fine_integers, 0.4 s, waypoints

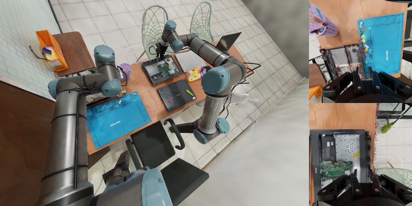R 757 -286 72, -1 0 -100, 100 4 -1, 44. L 561 249 174, -3 23 -97, -99 14 6, 38. Camera 252 203 822, 16 -32 -94, -44 -87 22
75741,-28648,7172,-21725,-22646,78,4448,56057,24918,17377,-19581,22659,2899,3776

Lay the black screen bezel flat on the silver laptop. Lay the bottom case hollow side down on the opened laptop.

75735,-28647,7149,-21722,-22653,76,4489,56108,32907,10842,-21899,21838,4174,3787
